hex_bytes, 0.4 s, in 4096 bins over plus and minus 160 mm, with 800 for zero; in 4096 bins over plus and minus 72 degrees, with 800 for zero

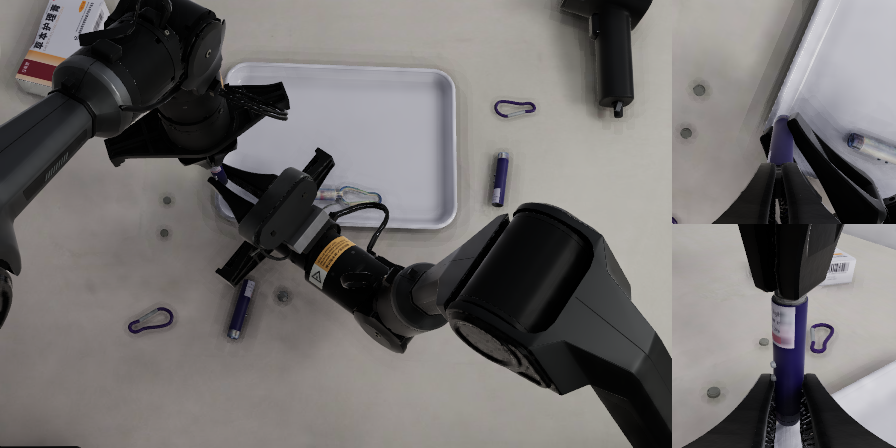R -101 807 326, -77 19 61, 61 -7 79, 11. L -111 743 330, 1 100 3, 94 -2 34, 2. Camera 856, 1 94 33, 100 -1 0

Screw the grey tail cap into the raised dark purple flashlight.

8187F98088038097FDFFF804805806800800800FFF
